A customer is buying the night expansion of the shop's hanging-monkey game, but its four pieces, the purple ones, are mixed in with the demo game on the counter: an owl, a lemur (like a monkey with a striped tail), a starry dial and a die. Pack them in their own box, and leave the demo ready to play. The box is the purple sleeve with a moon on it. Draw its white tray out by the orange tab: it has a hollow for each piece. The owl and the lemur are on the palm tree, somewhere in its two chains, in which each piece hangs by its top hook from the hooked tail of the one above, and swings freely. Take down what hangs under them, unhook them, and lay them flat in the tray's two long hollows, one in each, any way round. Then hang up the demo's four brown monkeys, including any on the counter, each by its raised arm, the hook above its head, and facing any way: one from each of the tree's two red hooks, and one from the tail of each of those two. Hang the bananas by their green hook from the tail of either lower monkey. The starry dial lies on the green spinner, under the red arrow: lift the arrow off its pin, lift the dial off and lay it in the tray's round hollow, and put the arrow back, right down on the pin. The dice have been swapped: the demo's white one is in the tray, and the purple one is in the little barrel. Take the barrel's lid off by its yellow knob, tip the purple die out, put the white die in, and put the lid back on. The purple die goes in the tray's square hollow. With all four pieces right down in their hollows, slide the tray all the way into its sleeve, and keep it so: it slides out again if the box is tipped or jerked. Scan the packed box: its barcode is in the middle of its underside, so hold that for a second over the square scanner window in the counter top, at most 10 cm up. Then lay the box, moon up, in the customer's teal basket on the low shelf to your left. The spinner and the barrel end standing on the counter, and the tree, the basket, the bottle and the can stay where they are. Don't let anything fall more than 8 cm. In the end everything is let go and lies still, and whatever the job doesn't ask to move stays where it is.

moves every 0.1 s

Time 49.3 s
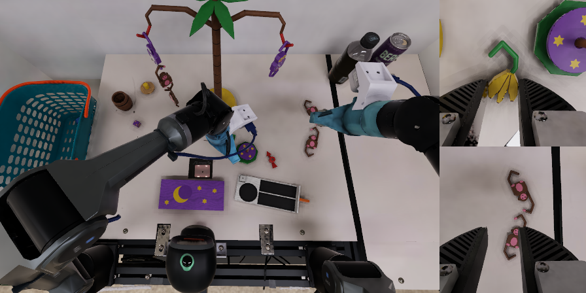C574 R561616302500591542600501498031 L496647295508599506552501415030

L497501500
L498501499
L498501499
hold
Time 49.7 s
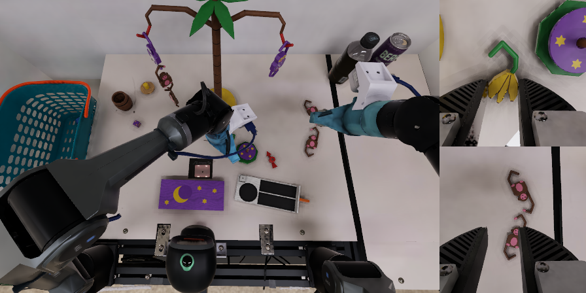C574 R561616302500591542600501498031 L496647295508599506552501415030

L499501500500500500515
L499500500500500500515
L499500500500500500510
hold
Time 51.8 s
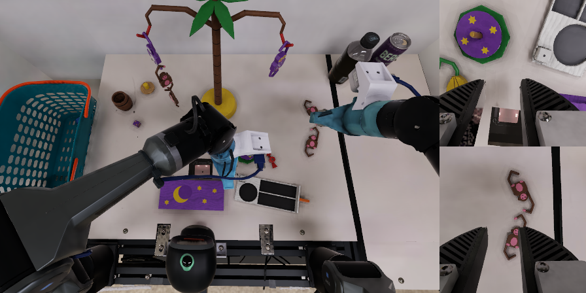C574 R561616302500591542600501498031 L503638278518598499506498400033

L527500467502526491500
L522505475502520493500
L519508481502515494500
L514505489501509496500
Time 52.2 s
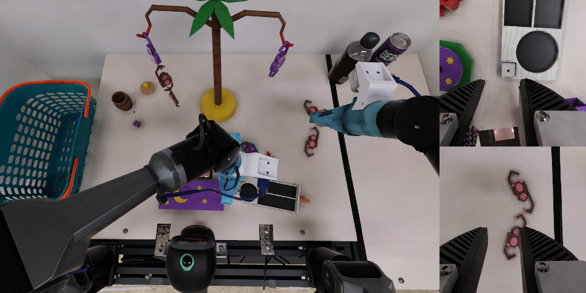C574 R561616302500591542600501498031 L508640270523597495483499401032

L510502495501504497500
L508500498
L507501499
L507501499
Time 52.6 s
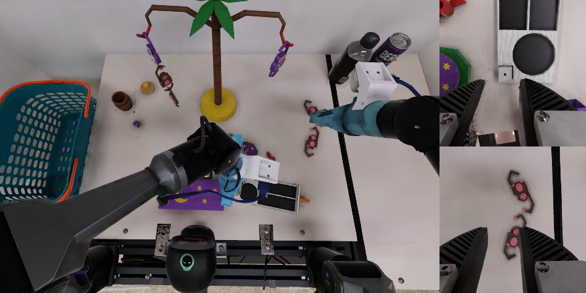C574 R561616302500591542600501498031 L509640270523597495481499402032

L507501499
L505501499
L504501499
L502500499
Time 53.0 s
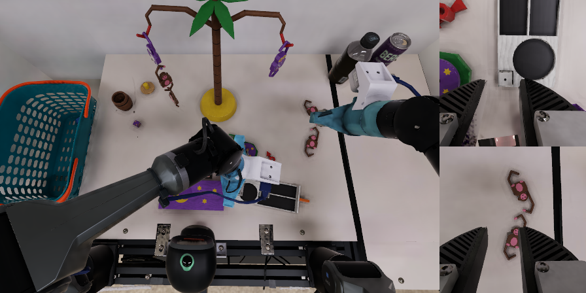C574 R561616302500591542600501498031 L510640269524597495481500402032

hold
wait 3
L502506499
L504512498
L504516498
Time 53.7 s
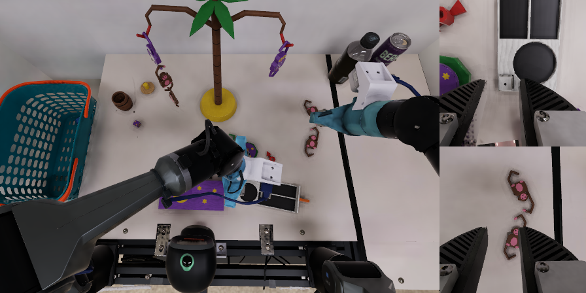C574 R561616302500591542600501498031 L511642269525597495481500402032

L502517498
L500512499
L499506499
L499503499500501500495
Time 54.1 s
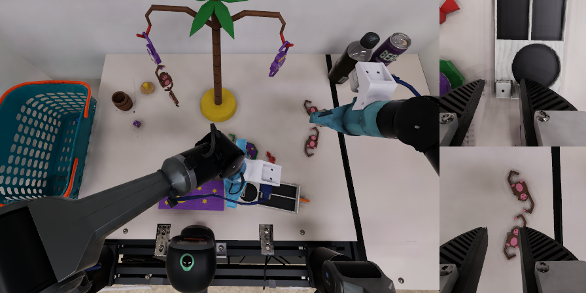C574 R561616302500591542600501498031 L512645269525597495482500402031

L499501499500501500495
L499501499500501500492
L499501499499501500492
L499501499499500500492
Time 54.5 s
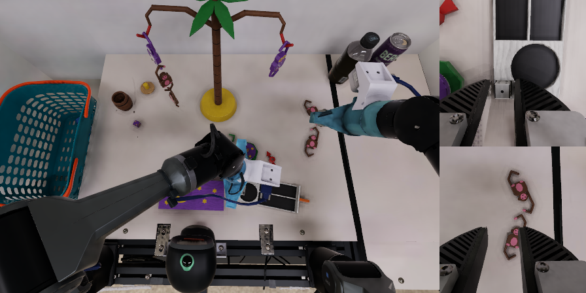C574 R561616302500591542600501498031 L512646268525597495481500402021

L499501500500500500492
L498501501500500500492
L498501501500500500492
L499500501500500500493
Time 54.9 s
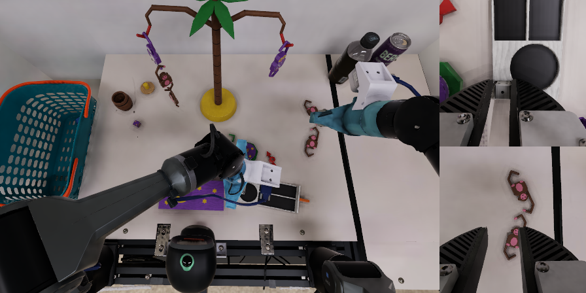C574 R561616302500591542600501498031 L512646268525597495480500402015

L499500501500499500495
L499500501500499500495
L499500500500499500506
hold
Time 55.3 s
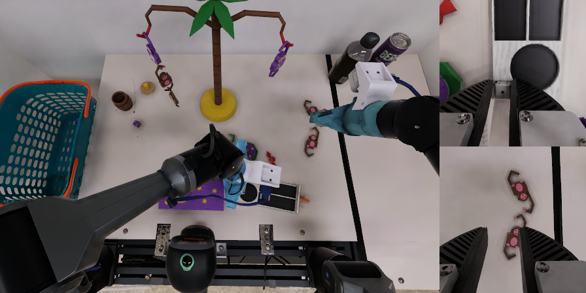C574 R561616302500591542600501498031 L512646268526597495480500402015

hold
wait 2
L499493500
L499485500
L499480500
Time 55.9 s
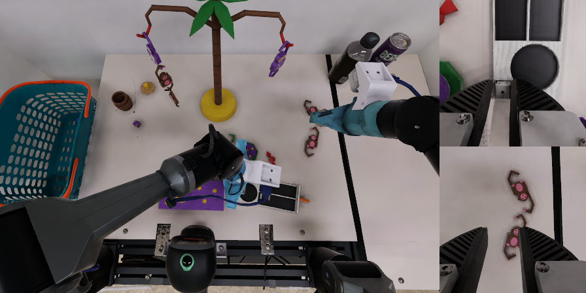C574 R561616302500591542600501498031 L512645268526597495481500402015

L500476501
R485506496498494500509 L485478510500493501500
R469513491497489499509 L469481519499484502500
R448521483494482499519 L446483529498473503500
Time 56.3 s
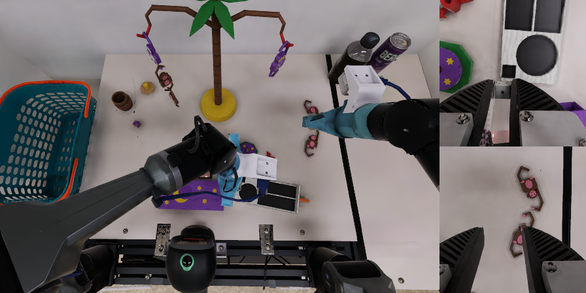C574 R555618300497592539600501505042 L506639271525597496491499400015

R436527479493478499514 L430485534497466504500
R431529476493477499521 L422485535498463503500
R431531475493476498514 L421484535499462503500
R435531477494478498508 L421485533500461502500
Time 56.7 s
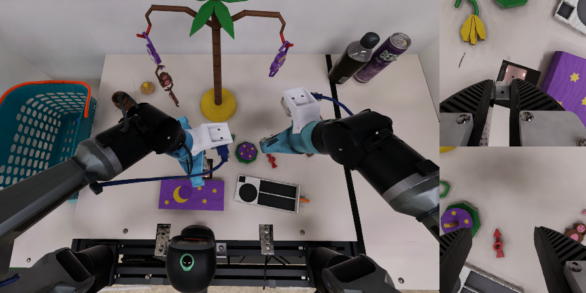C574 R532627291488595529595502532065 L481635282522598504533497406015

R441532480494479497500 L421485533500461502500
R456529486496484497500 L421486534501460502500
R468525492498488497500 L421487535502460502500
R483515499500494498500 L424488541502460502500
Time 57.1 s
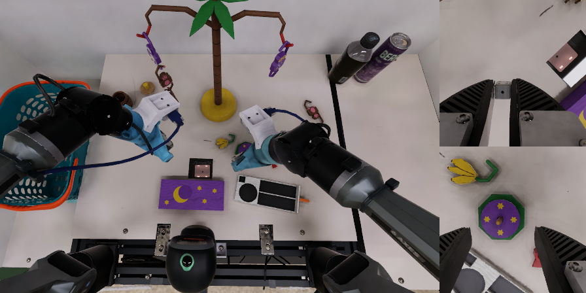C574 R517637286486597521587502549066 L455631294516598514572498430015

R493507501500497498500 L428490547502460501500
R499502503 L434491555502461501500
R501500503 L438492562503462500500
R501500503 L442495561503464500500
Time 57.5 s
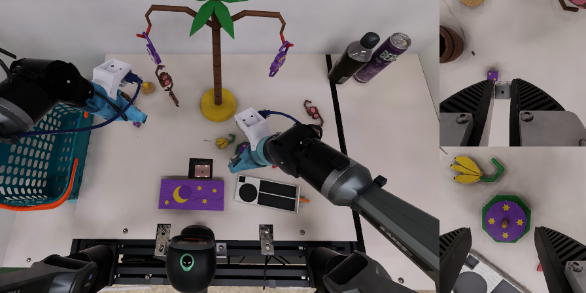C574 R516638285486597521587501550066 L433630312507597522595500468015

R500499503 L445496559503466499500
R500499503 L457497547502473499500
R500499502 L466497536502480500500
L480501520501489500500
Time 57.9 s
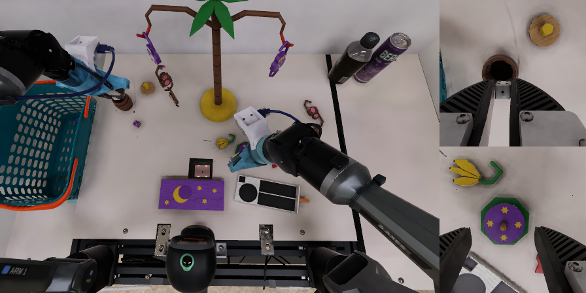C574 R516638286487597522586501550066 L420630326501597525600499498015

L491505510500495500500
L497507504
L498507504
L498504504
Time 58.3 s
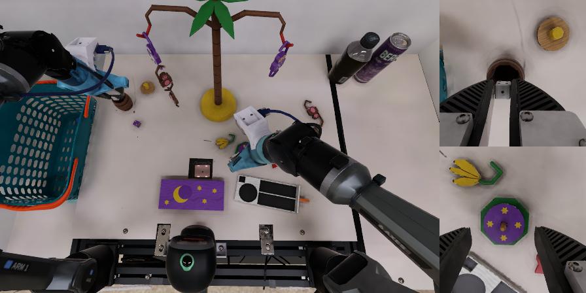C574 R516638286487597522586500550066 L418633327501597524600499500015

L499502504
L499500504
L499499504
L498499504
L499499504
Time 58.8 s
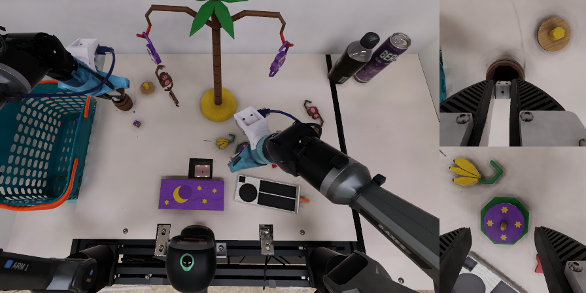C574 R516638286487597521586500550066 L418633327501597524600499500015

L499499503
L499498503
L499498503
L500498502
L500498502
L500498502
L499498501
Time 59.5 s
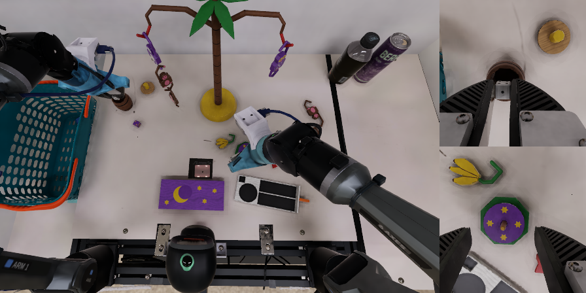C574 R516638286487597521586500550066 L418633328501597525600499501015

hold
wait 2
R499507502 L501502500
R498514505501500501500 L501504500500500501500
R497518505 L501507500
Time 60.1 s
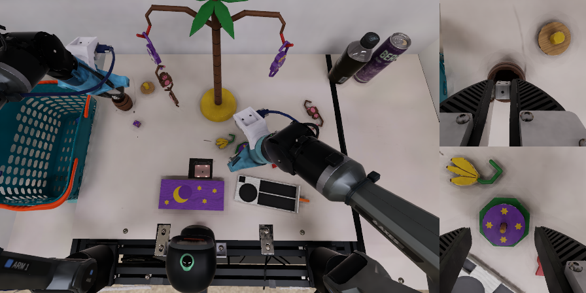C574 R515640287487597521586500550066 L418633328500597526600500501015

R498519505 L500509500
R500513502 L502509498
R501508501 L502507497
R501504501500501500495 L502505497499500500514
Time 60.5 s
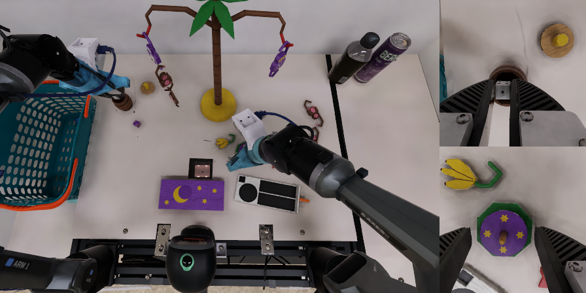C574 R515643288487597522586501550065 L418634329500596526600500501017

R501503500500501500495 L502504497499500500510
R501503500500501500492 L502504497499500500505
R501502501501500500492 L503504497
R501501500501500500492 L503503497
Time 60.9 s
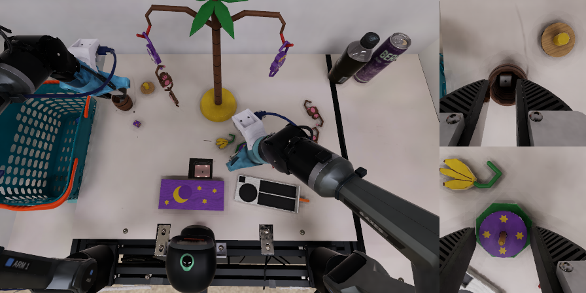C574 R515644288487597522587500550055 L418635328499597526600500502025

R501501500500500500492 L502502498
R501501499500500500492 L501501499
R500500500500500500492
R500501500500500500492
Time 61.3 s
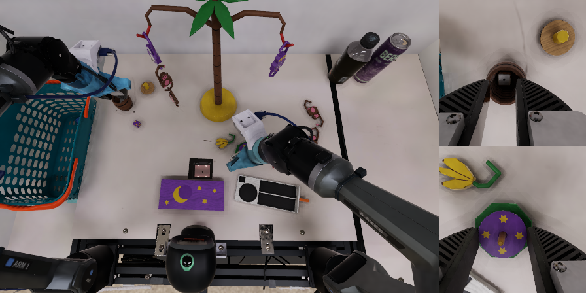C574 R515644288487597522586500550049 L418635328500597525600500501025

R500500500500500500495
R500500500500500500495
R500500500500500500506
hold
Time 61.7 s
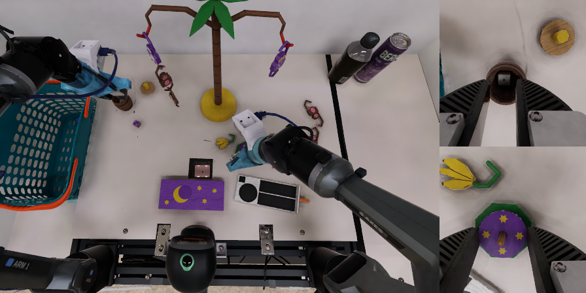C574 R515644288487597522586500550049 L418635328500597525600500501025

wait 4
R500494499
R500488499
R500481499
R500476500
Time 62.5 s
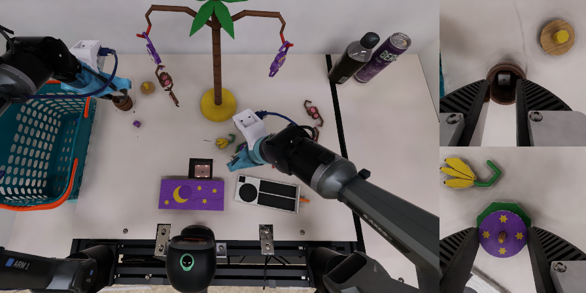C574 R515642287487597522587500550049 L418635328500597525600500501025

R500474501
R499475501
R499481500
R499487500
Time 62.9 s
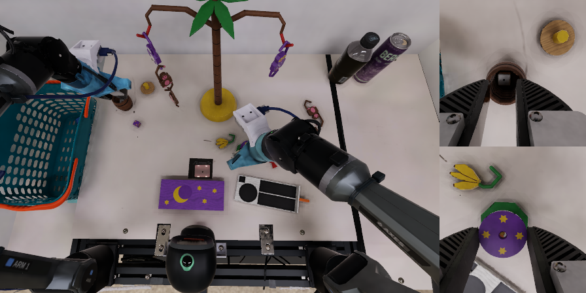C574 R515637287488597522587500550049 L418635328500597525600500501025

R499491500
R498493501
R498493501
R498494501
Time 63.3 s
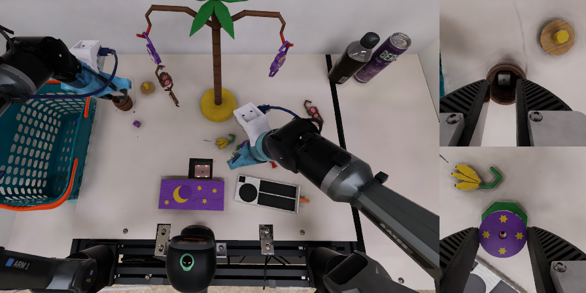C574 R515635288487597522587500550049 L418635328500597525600500501025

R499496501
R499498500
hold
hold
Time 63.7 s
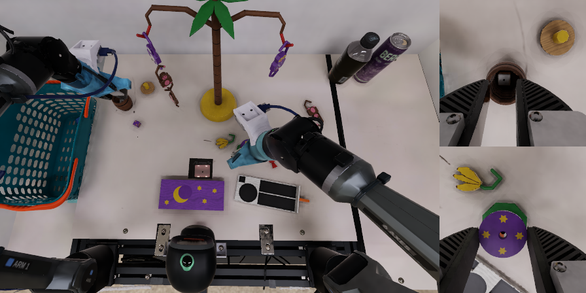C574 R515635288487597522587500550049 L418635328500597525600500501025

hold
R500493492500492498500 L500493500
R500485484500484496500 L500485500
R501489470498473493500 L506483485499509501500
R500498460495466490500 L511483468498517502500
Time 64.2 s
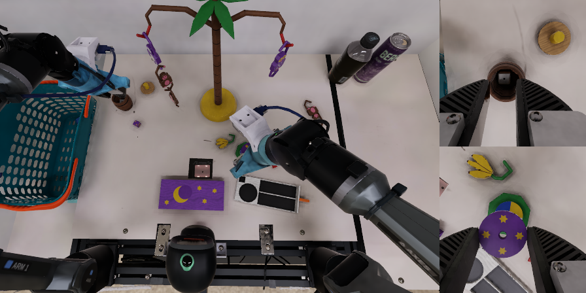C574 R515630283488597520576496565049 L419632327500597526600501497025

R500508453492462488500 L523503454495527502507
R503516448490461487500 L533524448491533501507
R505522449490464488500 L532533459491530500500
R505524453490466489500 L526531474494524500500
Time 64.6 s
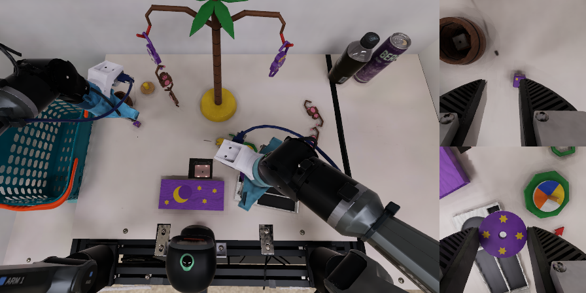C574 R515634268494600508542495591049 L427638312505598516593501464031

R505524463491473491500 L514517489498514499500
R505523471493479492500 L507508496500506499500
R505518481495488495500 L503503498
R505513488496494496500 L502502498
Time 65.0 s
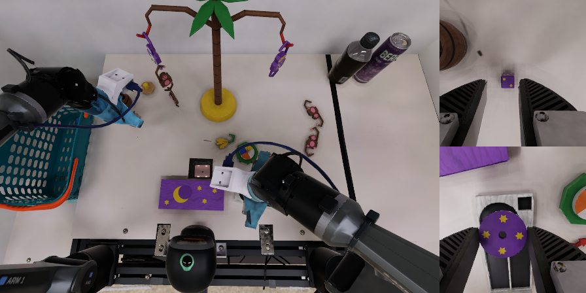C574 R516638260500600501521499598049 L429641311507598516590501457031

R504508494498498498500 L501502498
R503507496 L501502497
R503507496 L501501498
R503507496
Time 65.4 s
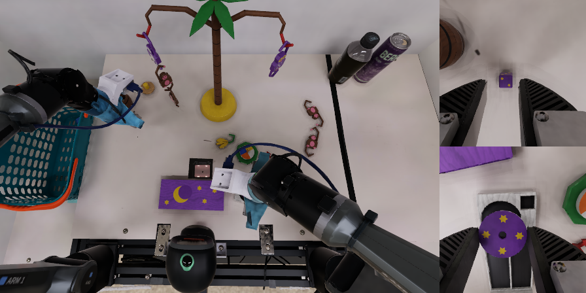C574 R516639260500600500521499598049 L430641310507599515590500457031

R502506497
R500503499
hold
hold
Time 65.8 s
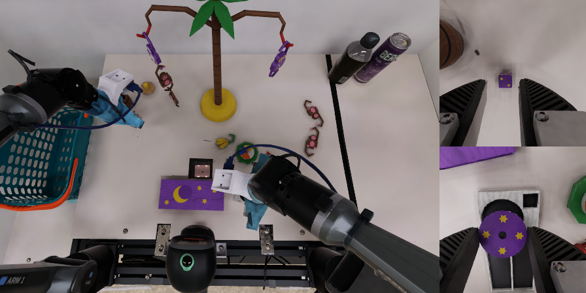C574 R517640259501600500521500598049 L430641310508599515590500457031

hold
R500505500 L501506500
R500510499500499500500 L501513500
R500513499 L502517501
R500512499500498500500 L502518501
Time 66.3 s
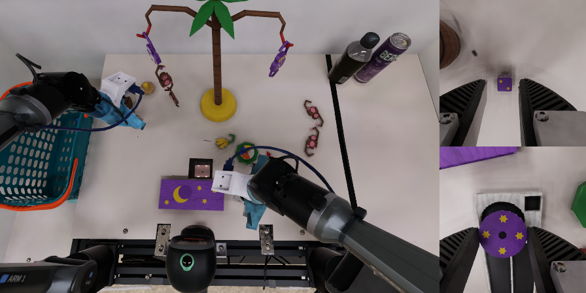C574 R517643259501600500520500598049 L430644310508599515590500457031

R499510500 L502512501
R499508500 L501506501
R500505500 L501503501500501500495
R500502500 L501502500500501500495
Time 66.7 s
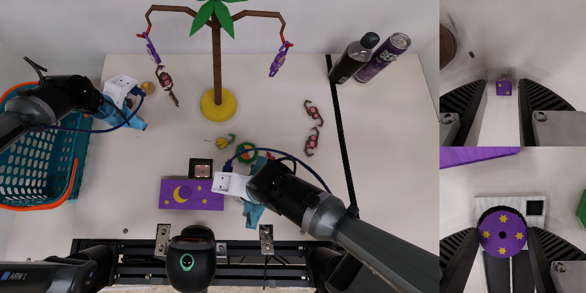C574 R516646259501600500519500598049 L430646310508599515590500457029

L501502500500500500492
L501502500500500500492
L501502500500500500492
L501501500499500500492
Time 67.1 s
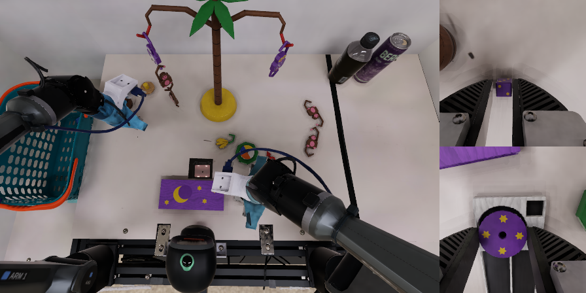C574 R516646259501600500519500598049 L430647311508599515590500457018

L501501500499500500492
L501500500500500500493
L501499500500500500493
L501499500500500500495
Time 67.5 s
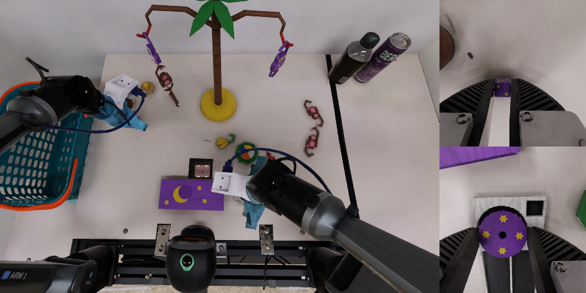C574 R516646259501600500519500598049 L430647311508599515590500457016

L500499500500500500506
R498500500
R496500500
R494500501
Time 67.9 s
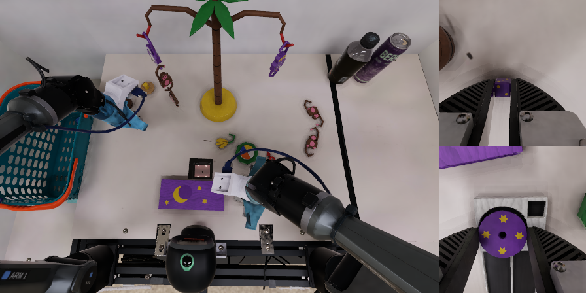C574 R516646259501600500518500598049 L430647311508599515590500456016

R493499502
R494499502
R495499502
R497499501
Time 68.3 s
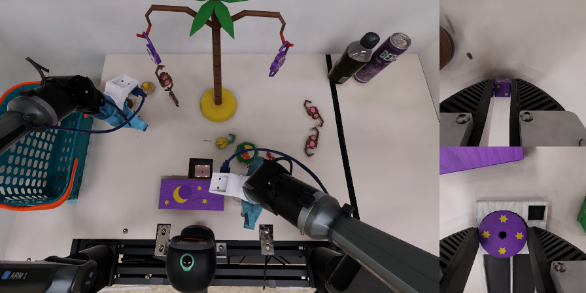C574 R515646259501600500517500598049 L430647311508599515590500456016

R497499501
R497499501500501500514
R498499501500501500505
R498498502
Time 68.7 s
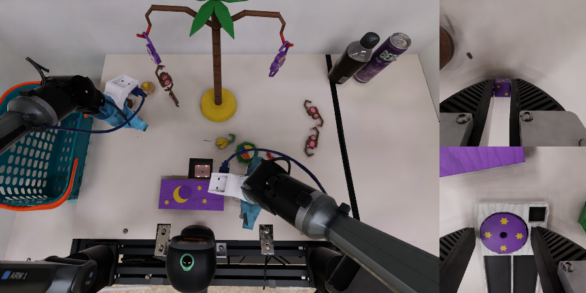C574 R515646259501600500518500598056 L430647310508599515590500456016

R499498502
R499498501
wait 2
R501494500
R501488500
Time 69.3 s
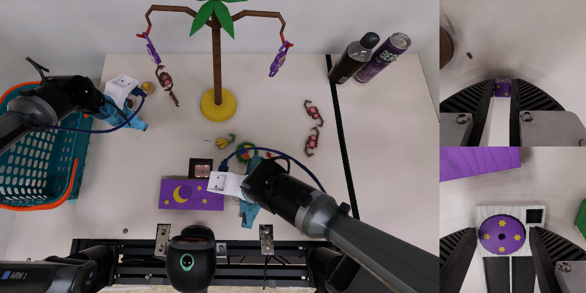C574 R514645259501600500518500598054 L430647310508599515590500456016

R501484499
R501482499
R501487499
R501492499
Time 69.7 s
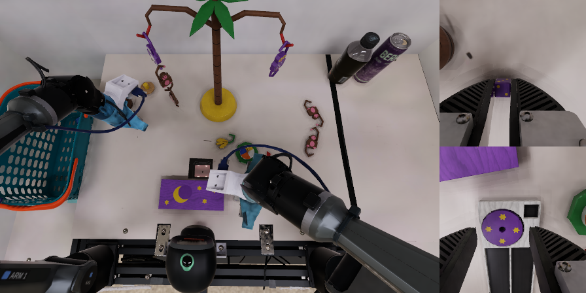C574 R514641260501600500518500598054 L430647310508599515590500456016

R501496499
R500497499
R500498500
hold
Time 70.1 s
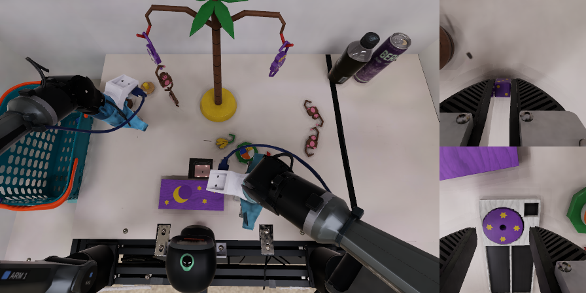C574 R514640259501600500518500598054 L430647310508599515590500456016

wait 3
R500493511508504506500 L500493500
R501485523515509511500 L500485500
R503480539525514517500 L500481500
R504478551531517521500 L500480500
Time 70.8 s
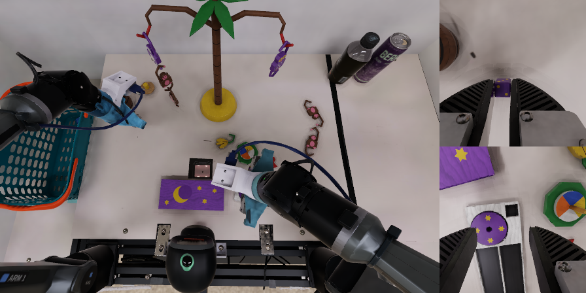C574 R514635266489598517529487595054 L431643311508599515590499457016

R506476558534518525500 L500488499
R507473560534517527500 L499494499
R509468559533516529500 L499498499
R510464557532514531500
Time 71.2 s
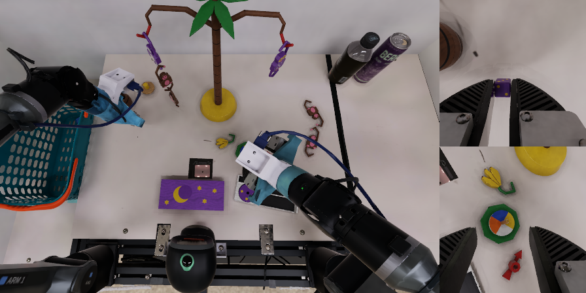C574 R517627285470579554555468577054 L431641311508599515590499457016

R513456553530512534500
R516450551529510536500
R517442544525505539500
R516438537522499540500
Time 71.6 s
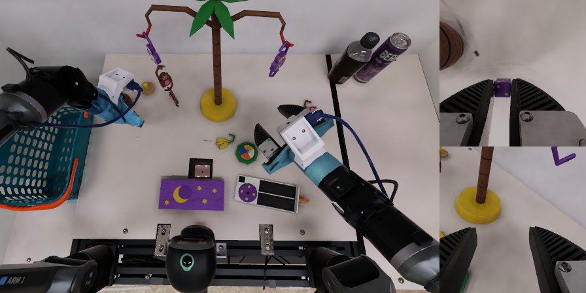C574 R525610303457542580578473557054 L430640311508599515590499457016

R512438529518493539500
R510439525515489538500
R503447519512487531500
R498456513509486525500
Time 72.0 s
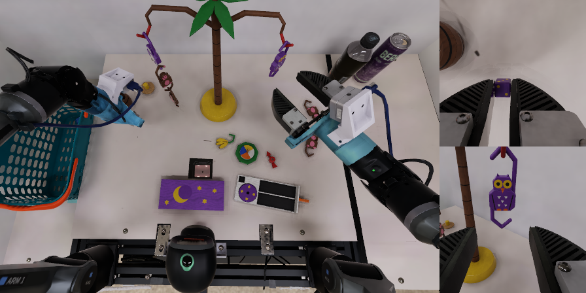C574 R530592313441509580580495559054 L430640311508599515590500457016

R496475505505489515500
R496489500502493507500
R496497497501496503500
R497500498
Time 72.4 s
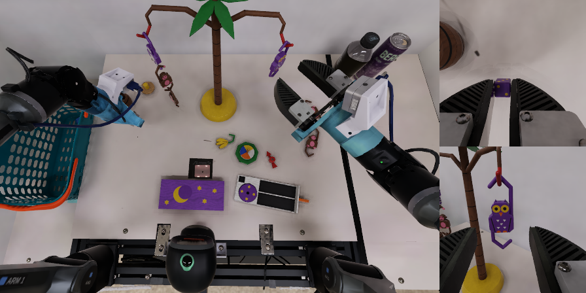C574 R529587314436501577577500564054 L430640311508599515590500457016

R498500498
R498500498
R498500498
hold
